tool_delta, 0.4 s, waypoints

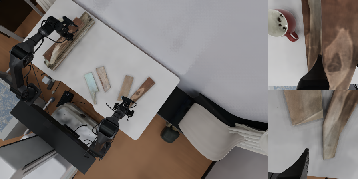R -74 1380 -40, 0 100 -2, 91 -1 -41, 99. L -468 1249 478, 0 100 3, 81 1 -59, 60. Camera 1443, 0 100 8, 100 0 0

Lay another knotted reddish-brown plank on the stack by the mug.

R499503504500501501501 L506465505500498504460
